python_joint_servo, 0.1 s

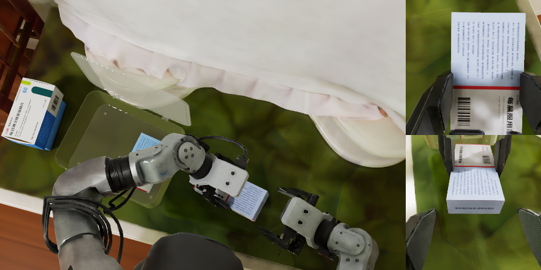R joints -11 -44 -2 -33 14 34 71, 208 -95 95, 18 79 -58, 97 -23 -1, 74. L joints -59 44 -52 -12 -25 37 -57, 222 -21 61, -18 -69 -70, -97 22 2, 55. Camera 109 11 974, 22 7 -97, 29 -96 0
right.servo_j([-0.185, -0.771, -0.040, -0.583, 0.236, 0.594, 1.231])
right.gripper.move(0.074)
left.servo_j([-1.029, 0.776, -0.901, -0.217, -0.430, 0.654, -0.990])
left.gripper.move(0.055)

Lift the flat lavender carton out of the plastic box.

right.servo_j([-0.210, -0.721, 0.069, -0.568, 0.174, 0.606, 1.163])
left.gripper.move(0.049)
